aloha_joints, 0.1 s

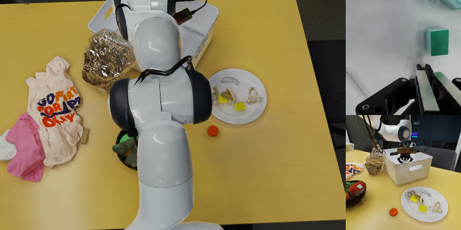R joints -4 46 0 -73 1 120 -31, 749 -52 38, 0 0 -100, -44 90 0, 9. Camera -2 -5 1014, 40 -5 -92, -14 -99 0
[-0.072, 0.801, 0.003, -1.275, 0.019, 2.095, -0.540, 0.10]

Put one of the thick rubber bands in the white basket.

[-0.073, 0.795, 0.004, -1.280, 0.018, 2.093, -0.541, 0.00]
